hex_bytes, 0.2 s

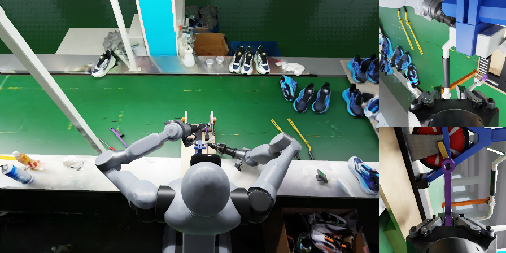R 111 1256 667, -92 4 39, 1 -99 12, 12. L 95 1081 691, 63 61 48, -70 71 2, 29. Camera 1330, -1 84 54, 100 1 0

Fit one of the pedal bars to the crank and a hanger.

80D800822800800800FFF800800800800800800B0D
